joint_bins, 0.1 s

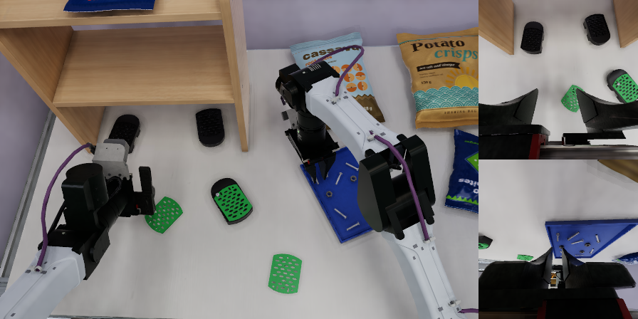R joints 27 149 134 -86 -1 5, 371 -108 36, -16 -7 -99, 37 -93 0, 19. L joints -3 67 26 5 0 0, 316 290 84, 81 -3 -59, -5 -100 -1, 83. Camera -14 -12 852, 46 9 -88, 4 -100 -8

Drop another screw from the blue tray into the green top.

128 131 134 128 128 129 58 128 128 128 128 128 128 242
